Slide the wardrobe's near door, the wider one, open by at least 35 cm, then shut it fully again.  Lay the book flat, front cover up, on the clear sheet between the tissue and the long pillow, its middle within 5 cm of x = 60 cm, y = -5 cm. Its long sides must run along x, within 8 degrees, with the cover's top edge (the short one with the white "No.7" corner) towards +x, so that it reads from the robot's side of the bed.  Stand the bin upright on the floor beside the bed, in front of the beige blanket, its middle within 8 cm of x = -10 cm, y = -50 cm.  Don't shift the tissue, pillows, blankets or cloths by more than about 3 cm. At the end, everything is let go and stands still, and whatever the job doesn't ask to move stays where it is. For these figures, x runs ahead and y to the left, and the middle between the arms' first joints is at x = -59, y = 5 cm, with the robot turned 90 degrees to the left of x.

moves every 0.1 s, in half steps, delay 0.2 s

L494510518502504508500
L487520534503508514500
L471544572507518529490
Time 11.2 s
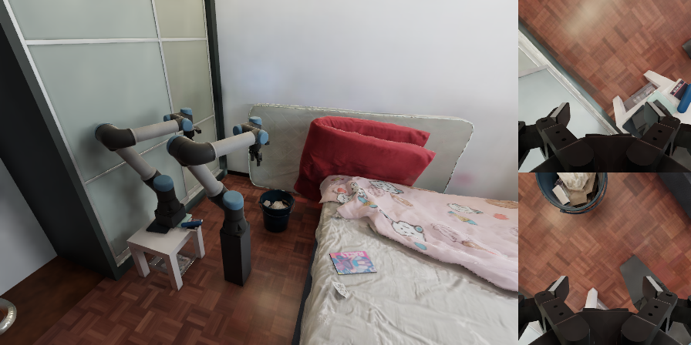C530 R494687604499600497544498410085 L375685654498600499547500412085

L458562604510526543490
L447580635512534555483
L439592655515538564483
L433598667516542570485
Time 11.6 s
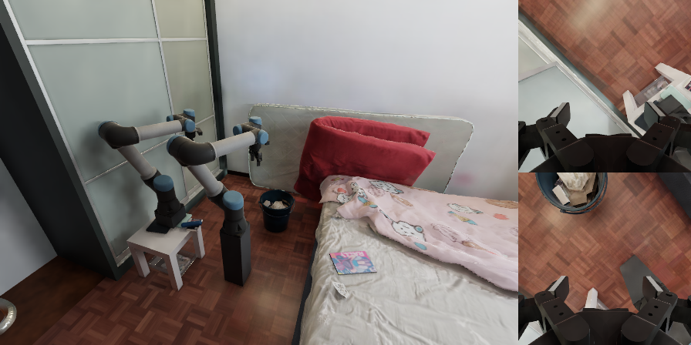C530 R494687604499600497544498410085 L372691663485599503539509408076

L433602673516544572486
L431604676517546574485
L429606676515546576486
L429606674515546576485
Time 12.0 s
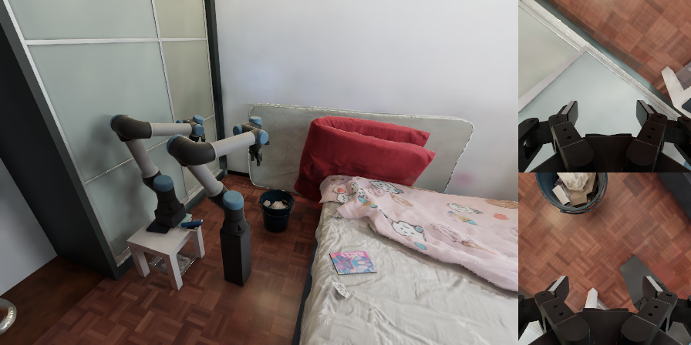C530 R494687604499600497544498410085 L364702683460590515518524405061

L429606674515544576485
L422602663514540571487
L416598652512536563488
L409584623509526547494
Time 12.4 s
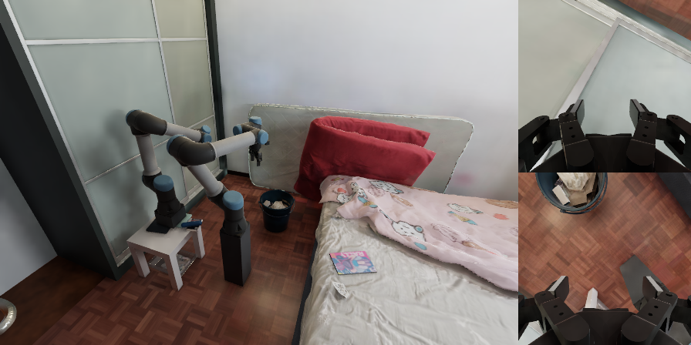C530 R494687604499600497544498410085 L356714705438572531491532406047

L401572596506518534494
L404556567503510522500
L410546547501506512500
L427534531499502506500
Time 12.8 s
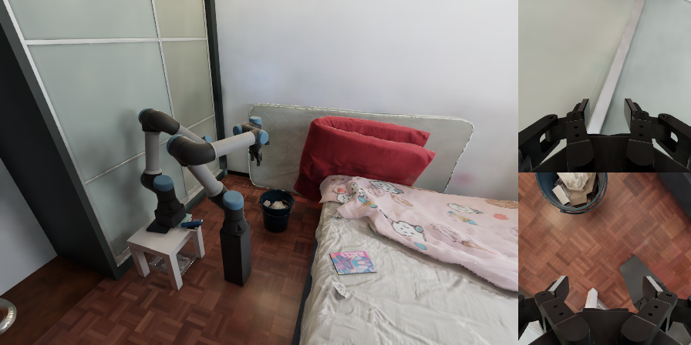C530 R494687604499600497544498410085 L346723720430559541475533409041

L441528520
L459520511
L472514504
L484510500
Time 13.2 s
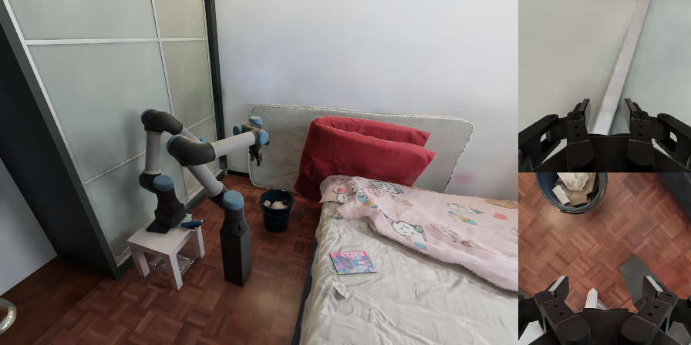C530 R494687604499600497544498410085 L338727724429557542474533410040

L489508496
L493508495
L495508495
L495506497
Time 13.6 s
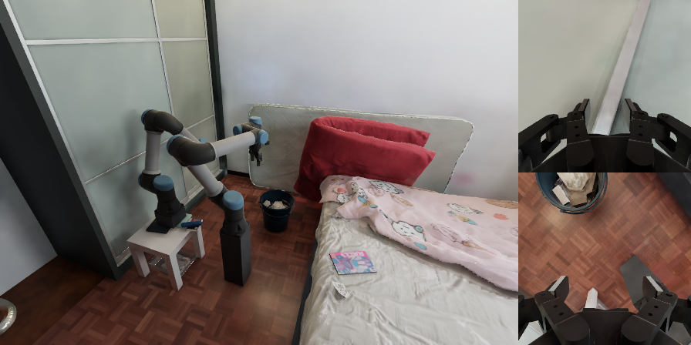C530 R494687604499600497544498410085 L337727725429557542474533410040

L497506497
hold
hold
hold
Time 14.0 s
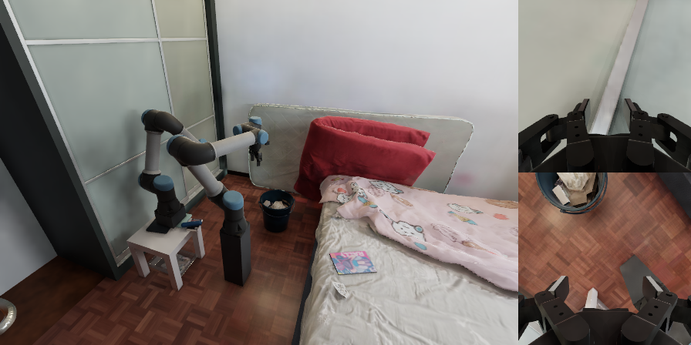C530 R494687604499600497544498410085 L336728724429557541473532409040

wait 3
L500498502
L498498502
L497498505
L495498505
L493498506
L493498506
L493498506
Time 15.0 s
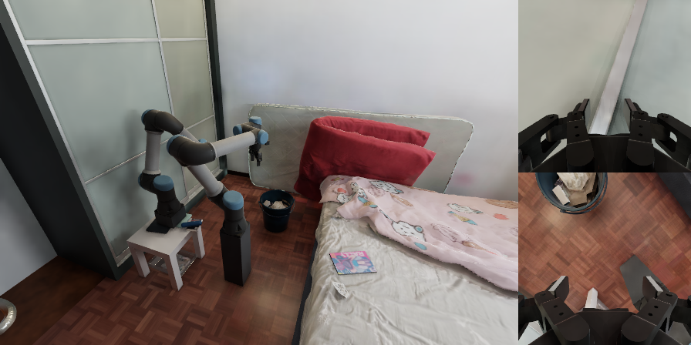C530 R494687604499600497544498410085 L336728724429557541473532409040

L494498508
L494498508
L494498508
L494498508
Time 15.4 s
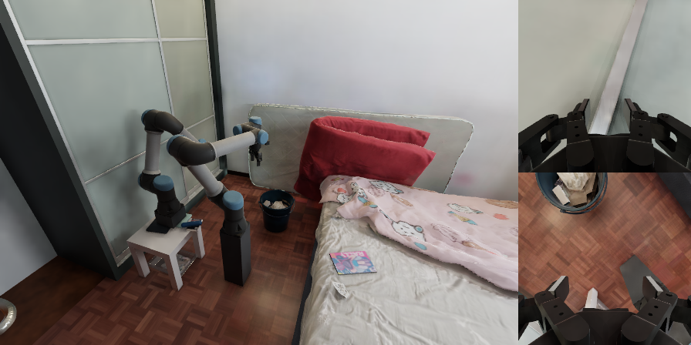C530 R494687604499600497544498410085 L335728725429557541473532409040

L494498508
L494498508
L492498508
L492498508
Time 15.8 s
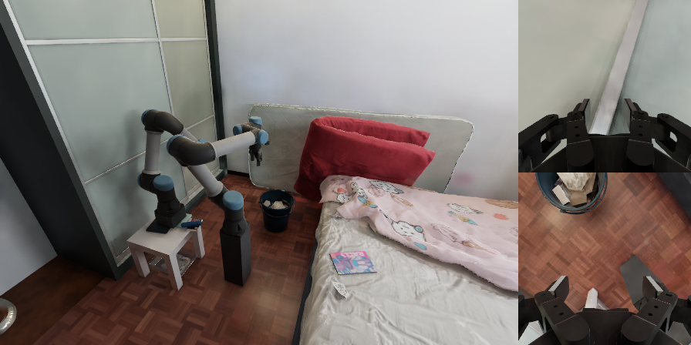C530 R494687604499600497544498410085 L334728725429557541473532409040

L492498508
L494498508
L494498508
L495498505
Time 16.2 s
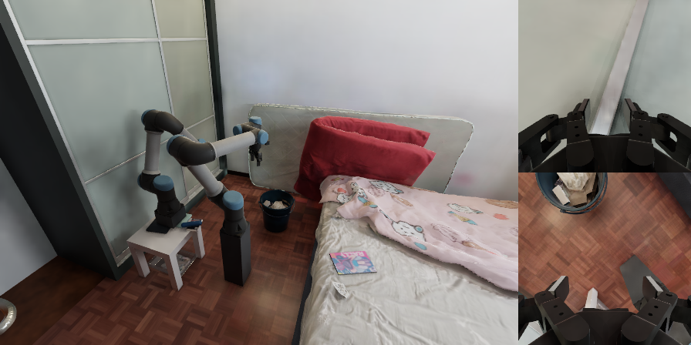C530 R494687604499600497544498410085 L333728726429557541473532409040

L495498505
L495498505
L493498506
L493498506
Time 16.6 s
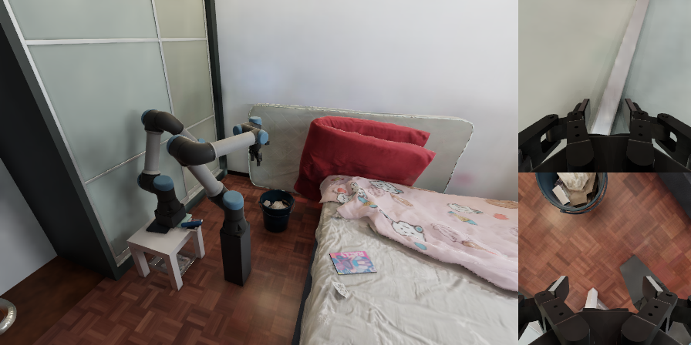C530 R494687604499600497544498410085 L332728726429557541473532409040

L493496506
L493496506
L493496506
L493498506
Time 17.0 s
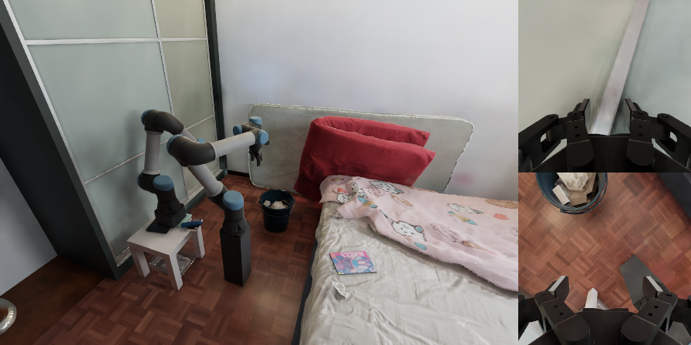C530 R494687604499600497544498410085 L331728727429557541473532409040

L493498506
L493498506
L493498506
L493498506
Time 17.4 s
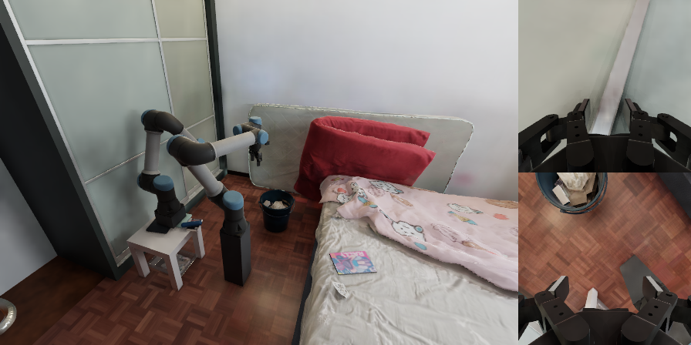C530 R494687604499600497544498410085 L331728727429557541473532409040

L493498506
L495498505
L495498505
L495498505
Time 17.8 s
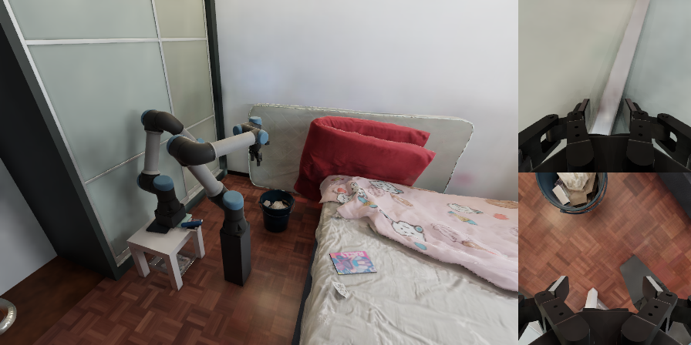C530 R494687604499600497544498410085 L330728727429557541473532409040

L493498506
L494498508
L500500500
hold
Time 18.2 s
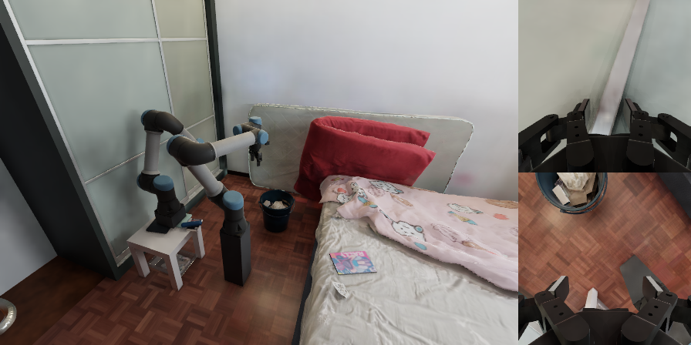C530 R494687604499600497544498410085 L329728727429557541473532409040

L502500498
L503500497
L503498495
L503498497
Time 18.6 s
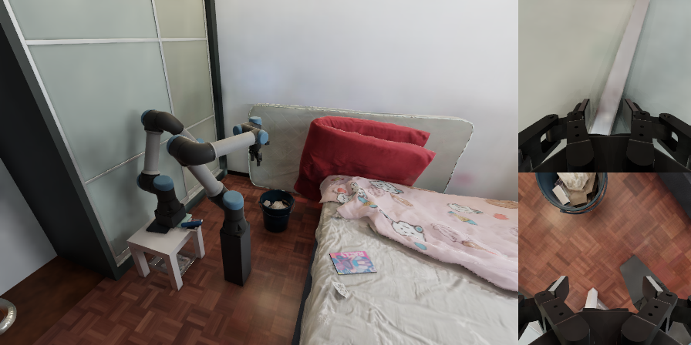C530 R494687604499600497544498410085 L329728727429557541473532409040

L503498497
L502496498
L502496498
L502496500
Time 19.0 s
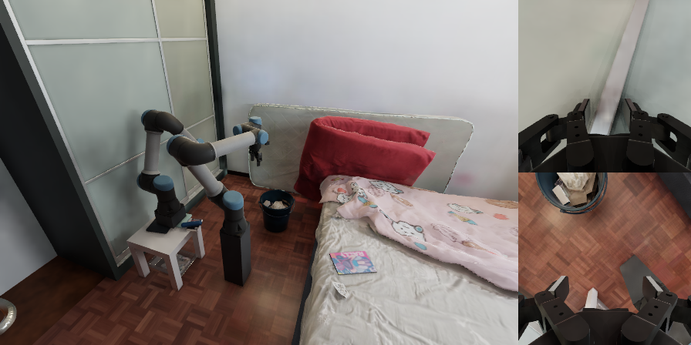C530 R494687604499600497544498410085 L330729727429557541473532409040

L502496502
L503498503
L504498507
L504498509
L507498511
L507500513
L507500513
L505502513
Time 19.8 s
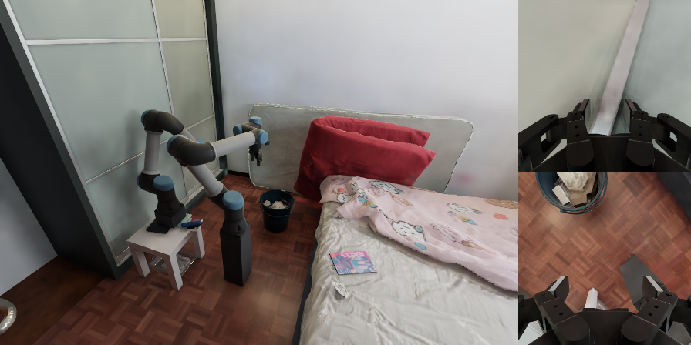C530 R494687604499600497544498410085 L330728728429557541473533409040

L506502515
L506502517
L509502523
L511502528
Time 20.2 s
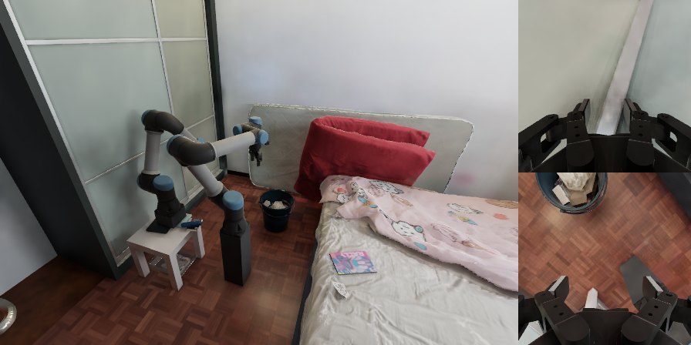C530 R494687604499600497544498410085 L331728729429557541473533409040

L516502542
L520502553
L528502569
L534502585
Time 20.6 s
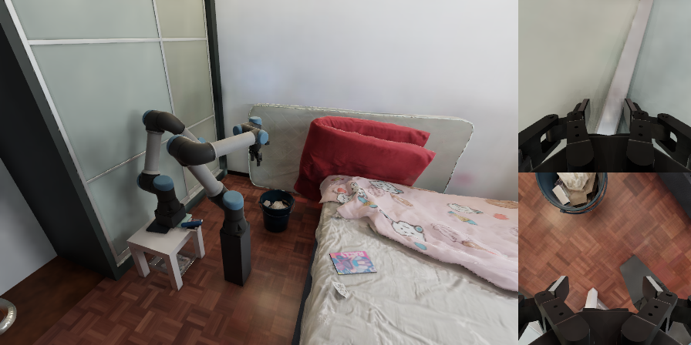C530 R494687604499600497544498410085 L332728732429557541473532409040

L540502604
L547502618
L553502634
L557504643
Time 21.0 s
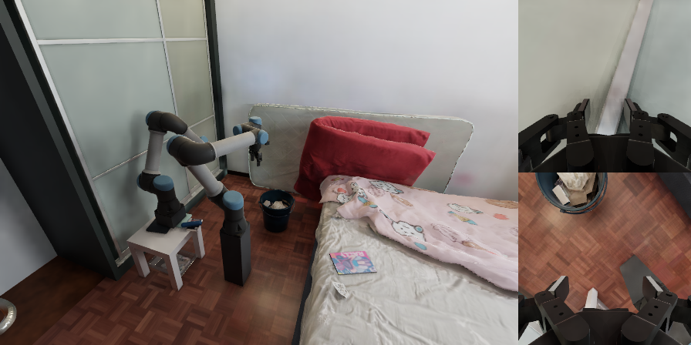C530 R494687604499600497544498410085 L336728742429557541473532409040

L559504651
L559504653
L562504654
L562504654
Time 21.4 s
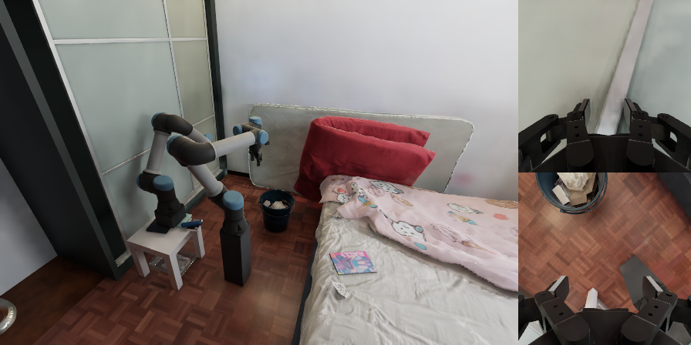C530 R494687604499600497544498410085 L343728759429557541473532409040

L562504654
L560504655
L559504651
L558504649
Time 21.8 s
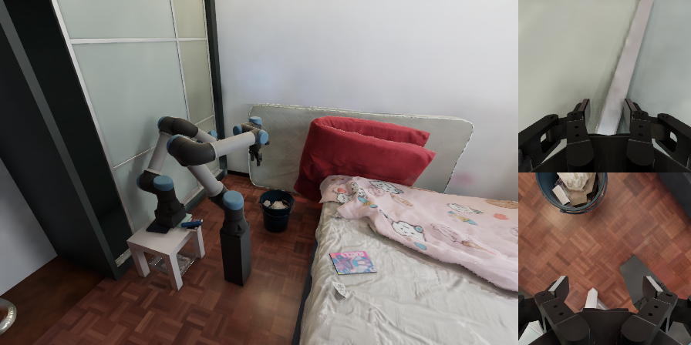C530 R494687604499600497544498410085 L350728777429557541473532409040

L554504639
L551504634
L546506621
L542506612
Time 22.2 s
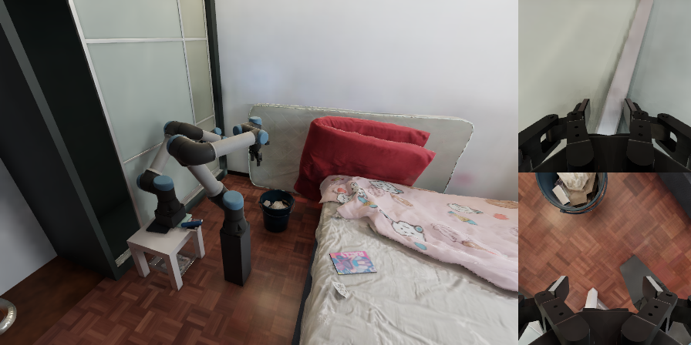C530 R494687604499600497544498410085 L357728794429557541473533409040

L537506598
L530508587
L525508574
L520508563
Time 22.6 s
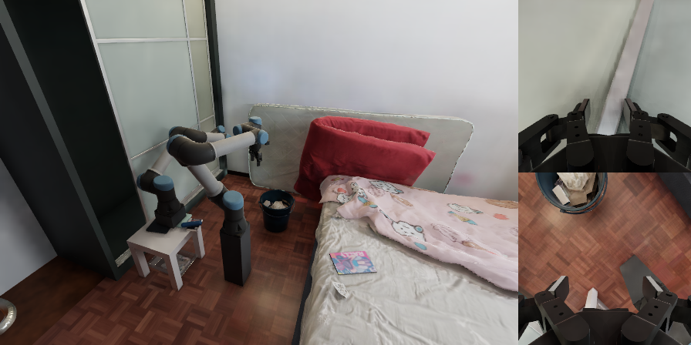C530 R494687604499600497544498410085 L363727807429557541473533409040

L515508550
L511508539
L506508527
L502508518
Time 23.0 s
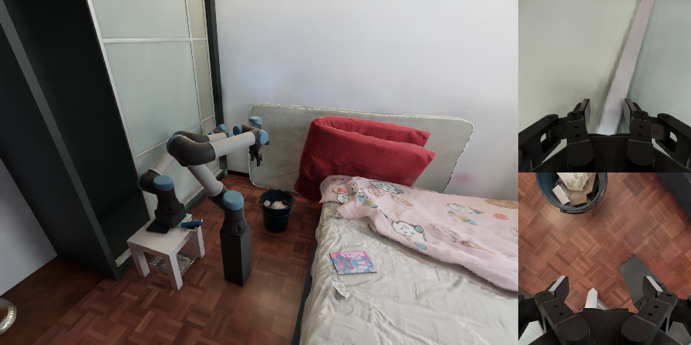C530 R494687604499600497544498410085 L366727814429557542473533409040

L500508510
L497508507
L497508503
L497508503
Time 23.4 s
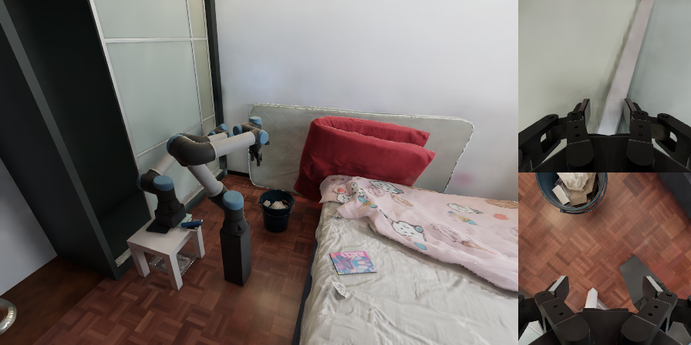C530 R494687604499600497544498410085 L366727816429557541473533409040

L496508501
L496508501
L496508499498500500500
L493508495
L492508494
L492508492
L491504490
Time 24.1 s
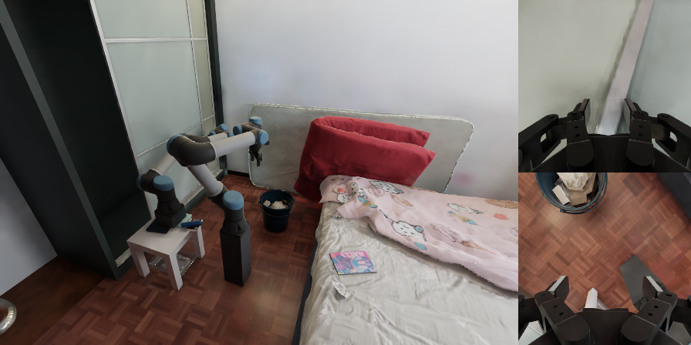C530 R494687604499600497544498410085 L366728816429557541473532409040

L493500489
L493498489
L493496489
L494496491
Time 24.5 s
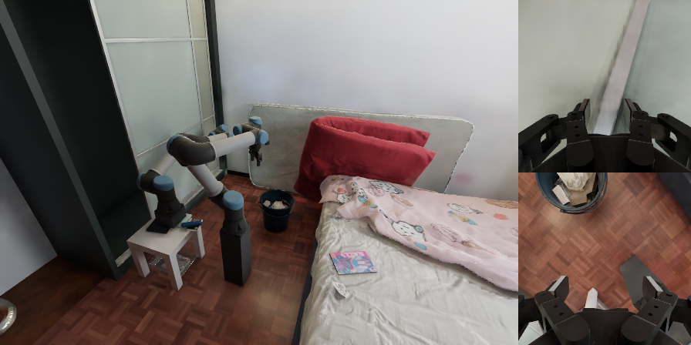C530 R494687604499600497544498410085 L366729815429557541473532409040

L494494491
L493494489
L493494487
L492494481
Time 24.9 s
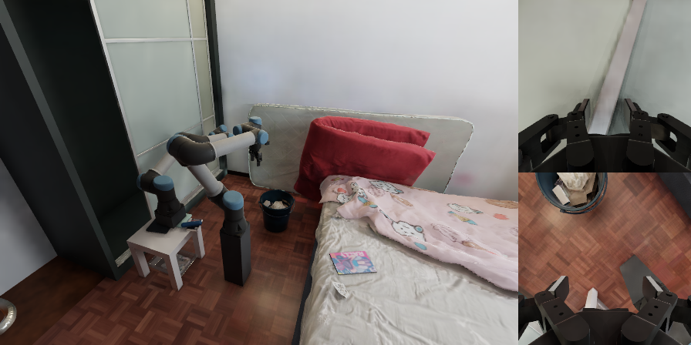C530 R494687604499600497544498410085 L365729814429557541473531409040

L488494476
L484494467
L480494457
L474494440
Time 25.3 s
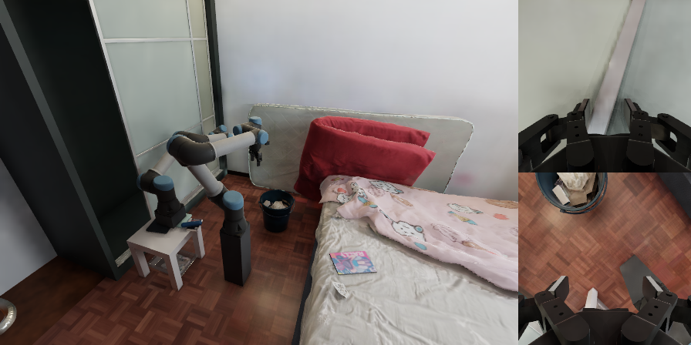C530 R494687604499600497544498410085 L364729812429557541473532409040

L469494425
L460494405
L454494387
L446494373
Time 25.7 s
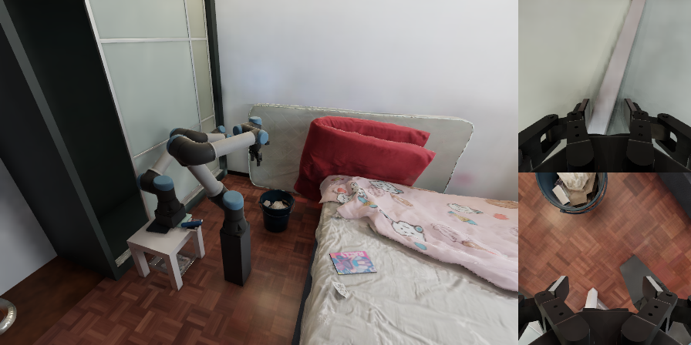C530 R494687604499600497544498410085 L361729805429557541473532409040

L442494361
L440494352
L437492348
L436492346
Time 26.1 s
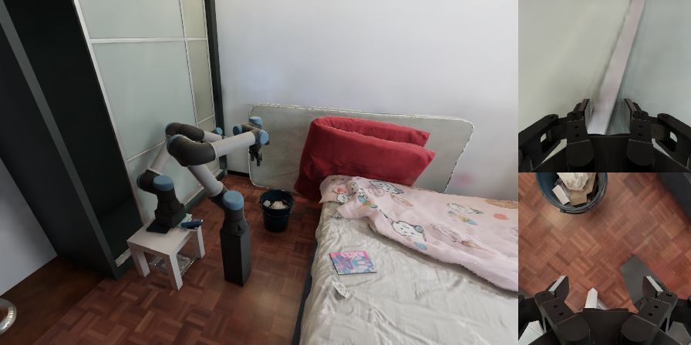C530 R494687604499600497544498410085 L355729790429557541473531409040

L436492344
L436494344
L436494344
L436494346
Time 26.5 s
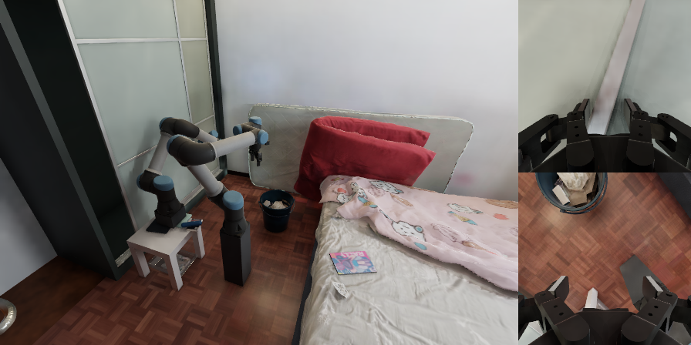C530 R494687604499600497544498410085 L348729771429557541473531409040

L437494348
L440494356
L444494363
L449494376
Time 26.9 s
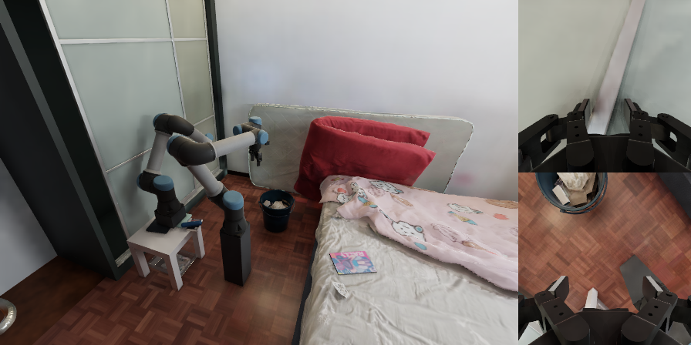C530 R494687604499600497544498410085 L341729753429557541473531409040

L453496385
L458496399
L463496410
L468498423
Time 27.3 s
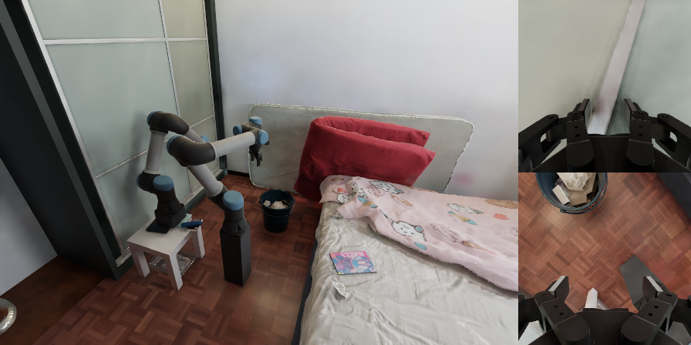C530 R494687604499600497544498410085 L335729739429557541473531409040

L473498434
L478498448
L482498457
L487498470
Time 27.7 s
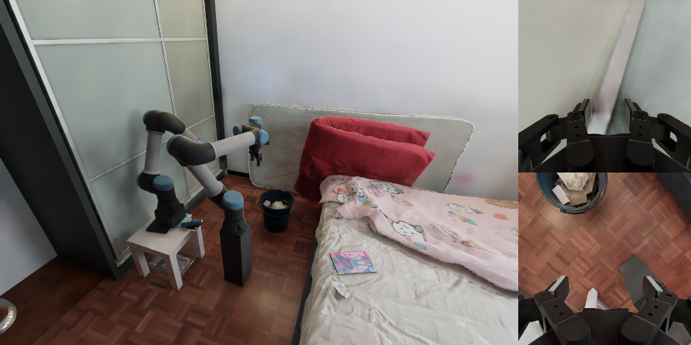C530 R494687604499600497544498410085 L331729730429557541473532409040

L492498481
L495498489
L498498492
L499498496
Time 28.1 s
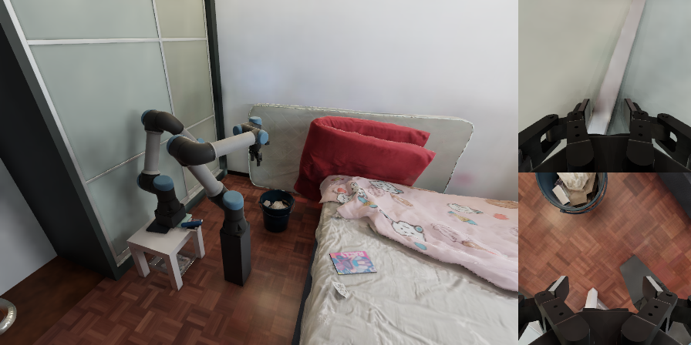C530 R494687604499600497544498410085 L330729727429557541473532409040

L499498496
L499498496
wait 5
L497498497
L497498495
L496498493
L496498493
L496498493
L497498495
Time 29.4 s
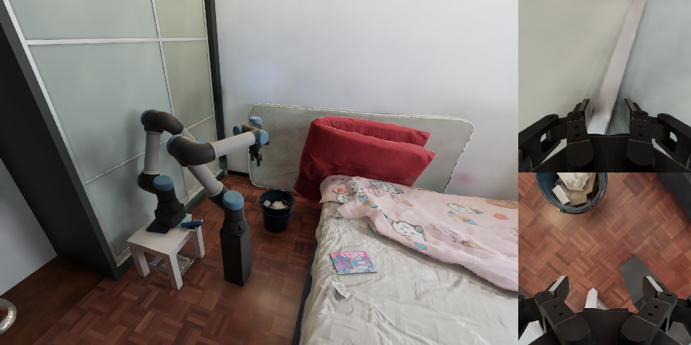C530 R494687604499600497544498410085 L330728726429557541473532409040

L497498495
L497498497
hold
L500500500
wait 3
L500500502
L503500503
L507498505
L513496505
L530488497
L547482491
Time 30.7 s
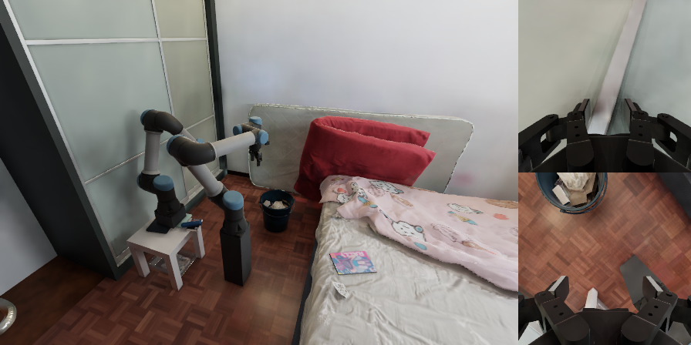C530 R494687604499600497544498410085 L330728726429557541473532409040

L577462476500500500511
L601444465500500500511
L612436458500500500534
L613434456500500500534
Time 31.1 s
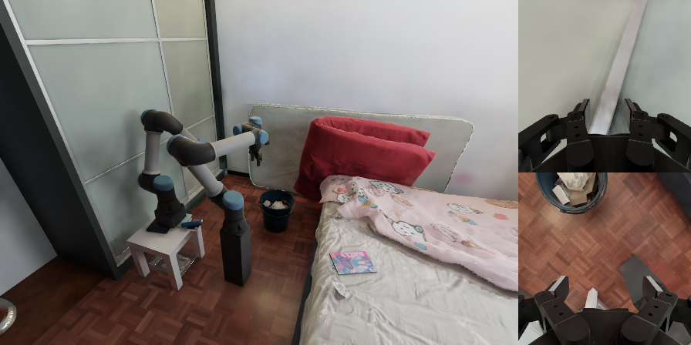C530 R494687604499600497544498410085 L336726724429557541473531409040

L596442462500500500535
L581452469502500500534
L555466479502500500520
L534478488502500500510
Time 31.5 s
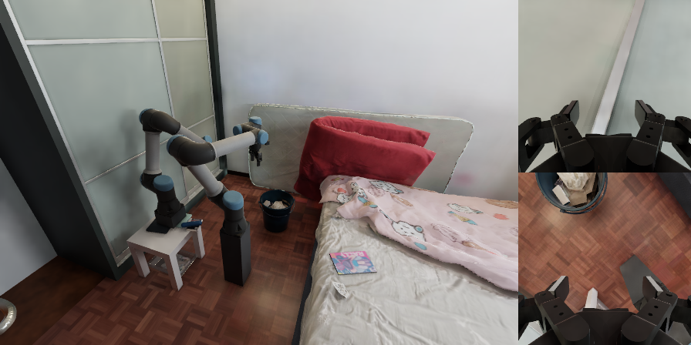C530 R494687604499600497544498410085 L349719719428557541473531409075

L519486494
L510492498
L506496499
hold
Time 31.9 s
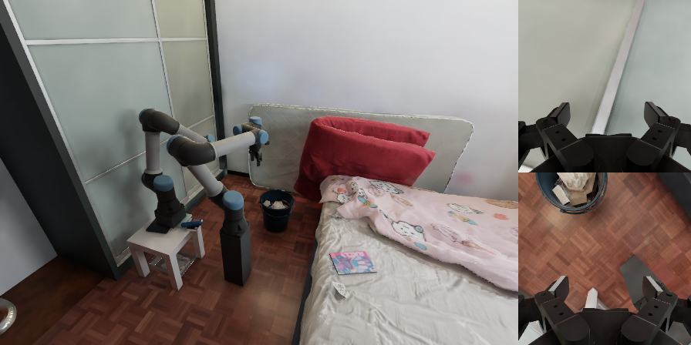C530 R494687604499600497544498410085 L353716718428557541473532409085

hold
hold
L496502501
L496502501
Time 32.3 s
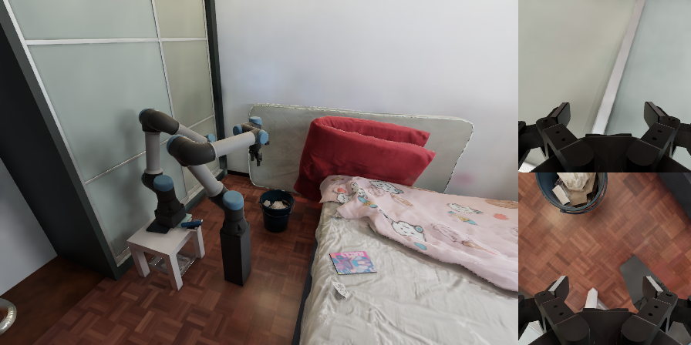C530 R494687604499600497544498410085 L354716718429557541473532409085

R515520513500510500500 L496502501
R531538526500520500500 L496502501
R561576550498540500500
R588608570498558500500
R608634586496576501495
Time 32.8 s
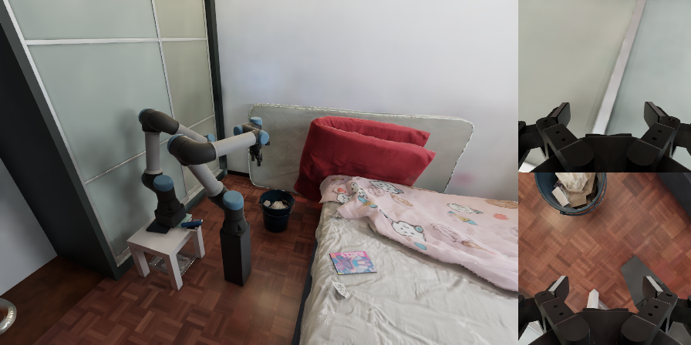C530 R496689606499600497539498408085 L354716718429557541473532409085

R623652597496588501495
R628662602496596501492
R632668603497600503490
R633670605497604503495
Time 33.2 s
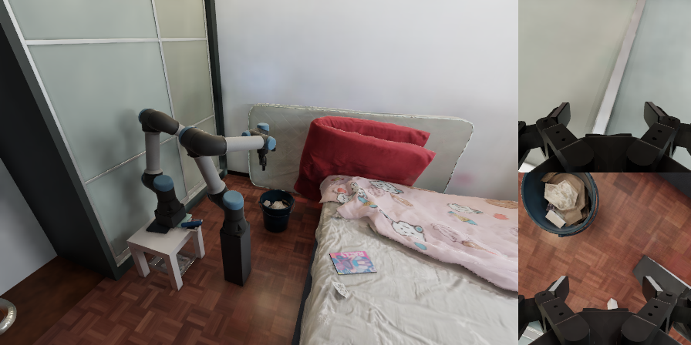C530 R509705617498600496509497400080 L353716718429557541473532409085

R635670607497608503495
R635670609496610501500
R635670609496610501500
R637670608496610501500
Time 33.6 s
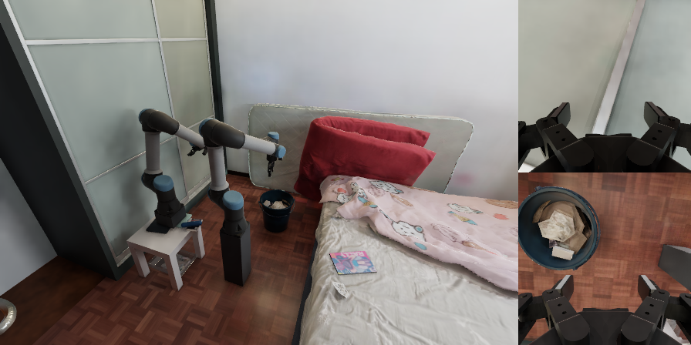C530 R525725630495600496466495406075 L353716718429557541473532409085

R637670608496610501500
R637670608496608501494
R637670608496608501494
R637670608496604501491
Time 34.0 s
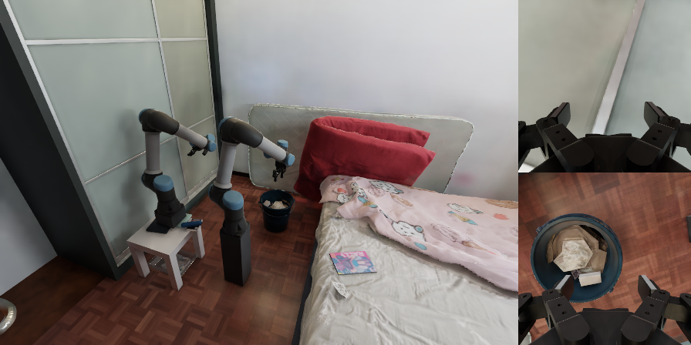C530 R541745643494600497428494431075 L353716718429557541473532409085

R635670609497602503490
R627658600497594503500
R618648594497584503500
R597624576496568501500
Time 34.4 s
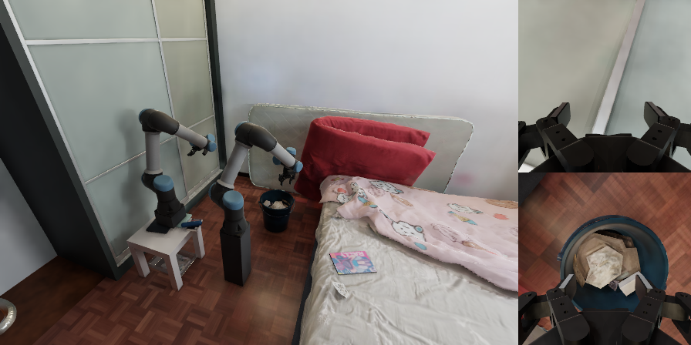C530 R557764656492600499406492467066 L353716718429557541473532409085

R580602564498554500500
R555572543498536500500
R534546525500524500500
R520526514500512500500
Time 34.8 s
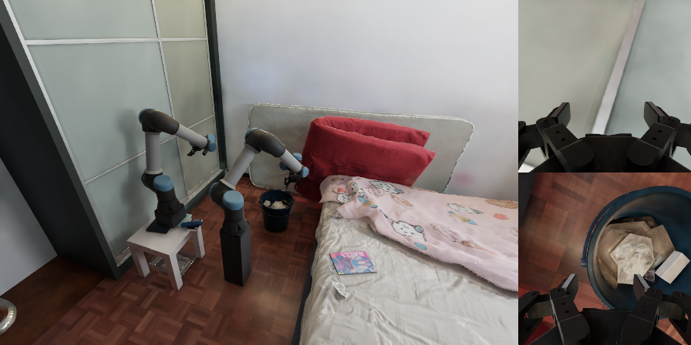C530 R569778666492600500401492494065 L353716718429557541473532409085

R512514506500506500500
R507508503
R504506499
R504504499
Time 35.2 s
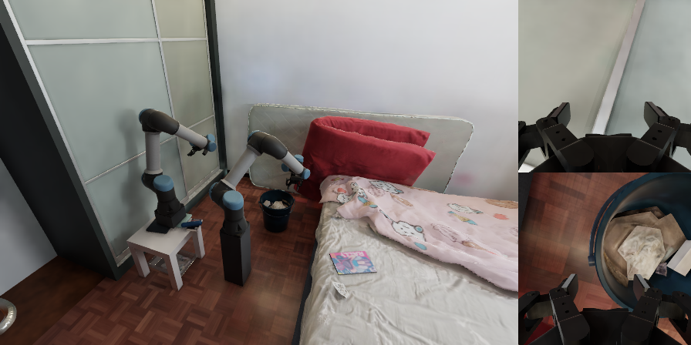C530 R571781667492600500400492499065 L353716718429557541473532409085

hold
hold
hold
hold
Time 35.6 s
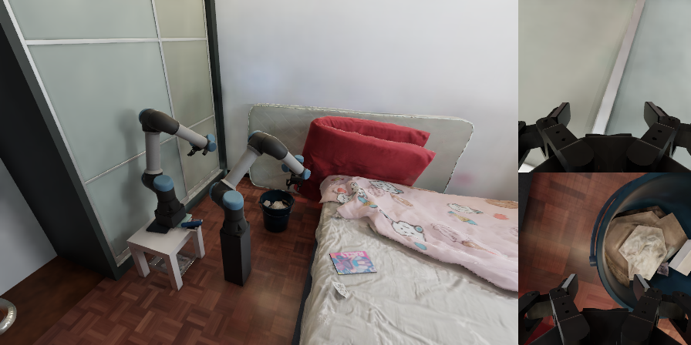C530 R571782667492600500400492500065 L353716718429557541473532409085

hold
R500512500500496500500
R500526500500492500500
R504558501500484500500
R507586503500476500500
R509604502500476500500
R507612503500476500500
